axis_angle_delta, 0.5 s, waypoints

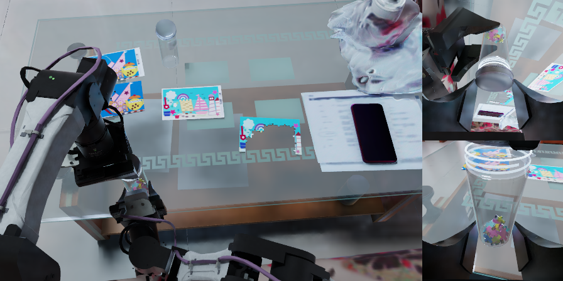R 329 199 27, 98 18 5, 18 -98 1, 50. L 335 198 142, -2 0 -100, 97 23 -2, 53. Camera 12 49 794, 49 -3 -87, -7 -100 -1

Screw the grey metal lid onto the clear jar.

right gripper: 0.8
left position: 0.1 -0.1 -1.2; rotation: -0.47 -0.21 -0.86 0.1; gripper: 1.2
